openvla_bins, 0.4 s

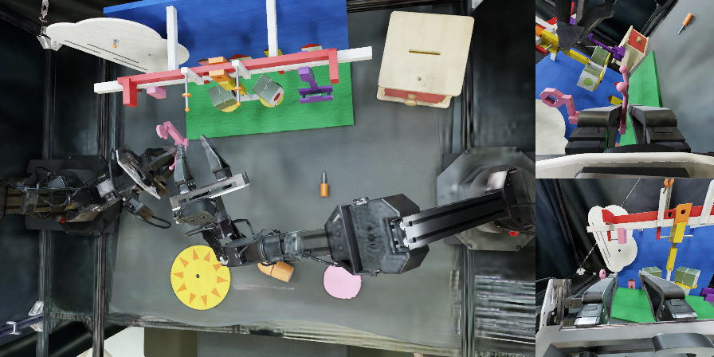R -141 -63 723, -33 -94 -5, 93 -31 -20, 40. L -190 -61 835, 89 -45 -6, 33 54 77, 5. Camera 875, -23 -5 -97

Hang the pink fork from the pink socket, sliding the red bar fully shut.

129 128 129 128 129 128 164 139 91 120 170 118 125 0
